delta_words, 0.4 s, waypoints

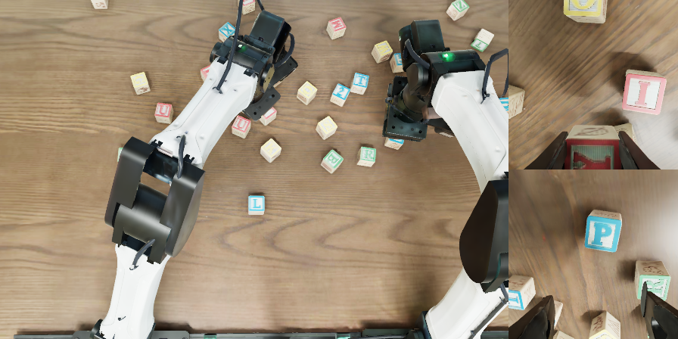R 287 802 368, 4 99 15, -17 15 -97, 54. L 13 820 425, 2 95 30, 70 20 -68, 30. Camera 900, 3 95 32, 100 -3 0

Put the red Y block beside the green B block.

R right 24 down 22 away 2 tipnear 3 cw 8 tipleft 3 open 1 L right 60 up 20 near 50 tipaway 1 cw 15 tipright 8 close 16
